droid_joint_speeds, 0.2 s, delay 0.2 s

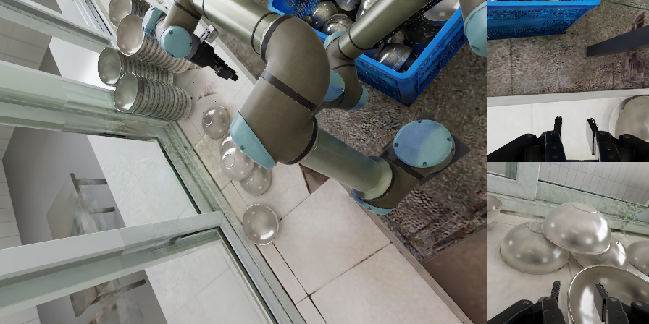R joints 147 -41 82 -194 -75 157, 321 582 56, 26 86 -44, 96 -17 24, 40. L joints 99 -63 66 -75 -87 -80, 564 514 130, -33 0 -94, -94 1 33, 30. Camera -61 319 879, 40 40 -83, -54 -63 -56

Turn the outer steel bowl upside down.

[0.00, 0.01, -0.01, -0.01, 0.00, 0.00, 1.00, 0.00, 0.00, 0.00, 0.00, 0.00, 0.00, 0.67]
